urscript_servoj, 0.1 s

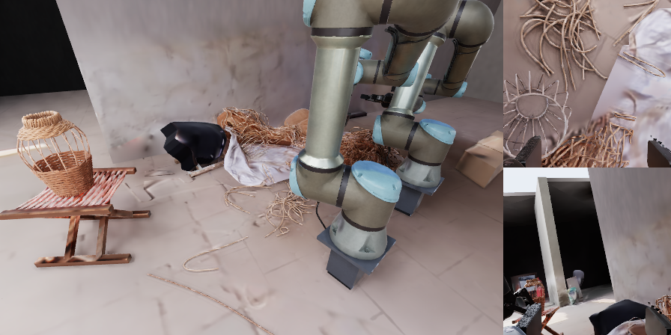R joints 10 -68 112 -29 -45 1, 357 -423 392, 58 79 20, 82 -54 -20, 87. L joints 22 -92 120 -121 -74 12, 359 -81 307, 28 6 -96, 94 19 29, 88. Camera -160 794 670, 65 -57 -50, -66 -75 0
servoj([0.1762, -1.1827, 1.9493, -0.4988, -0.7937, 0.0252]) # right
rq_move(1) # right
servoj([0.3891, -1.6092, 2.0891, -2.1063, -1.2935, 0.2024]) # left
rq_move(0) # left

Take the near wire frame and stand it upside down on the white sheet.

halt
